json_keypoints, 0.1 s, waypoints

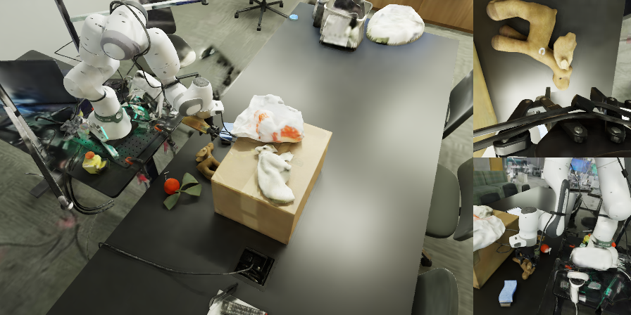R 372 223 113, 0 0 -100, -100 2 0, 68. Camera 1049 -654 1341, -31 53 -79, 86 50 0
{"arm": {"points": [372.3, 222.2, 233.1, 415.7, 221.7, 112.9, 327.8, 223.6, 113.2]}}

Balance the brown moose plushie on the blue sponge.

{"arm": {"points": [374.5, 222.2, 212.2, 418.0, 221.4, 92.1, 330.3, 224.5, 92.3]}}
